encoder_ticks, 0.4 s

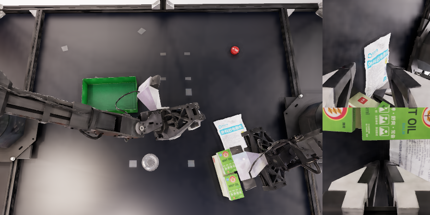R joints 25 -10 61 -8 24 15, -97 -232 15, -7 26 -96, 96 29 1, 5. L joints -6 25 16 -90 -18 -15, 12 -97 67, 24 -75 -62, 19 -59 79, 35. Camera -131 -4 693, 27 1 -96, 0 -100 -1
2335,1931,2746,1960,2317,2224,5,1980,2330,2229,1019,1839,1876,35

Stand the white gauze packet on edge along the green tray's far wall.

2305,1925,2749,1971,2318,2189,4,1980,2330,2229,1019,1839,1876,36
